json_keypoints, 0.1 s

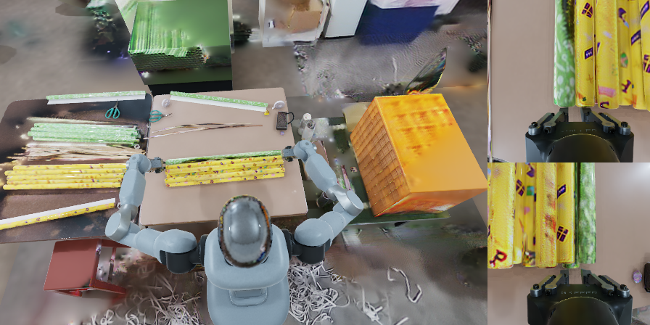R 614 -272 22, 41 21 -89, 90 2 43, 20. L 596 456 21, 42 -18 -89, -91 -3 -42, 20. Camera -141 5 1435, 45 -2 -89, -7 -100 -1
{"right": {"points": [564.3, -296.5, 128.4, 596.0, -272.2, 13.6, 631.9, -271.4, 30.4]}, "left": {"points": [545.0, 477.3, 127.5, 577.4, 455.0, 12.4, 613.8, 456.2, 29.4]}}

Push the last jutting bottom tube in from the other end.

{"right": {"points": [564.1, -289.5, 128.3, 595.3, -264.7, 13.4, 631.3, -263.7, 30.2]}, "left": {"points": [545.0, 477.1, 127.6, 577.4, 454.8, 12.4, 613.8, 456.1, 29.4]}}
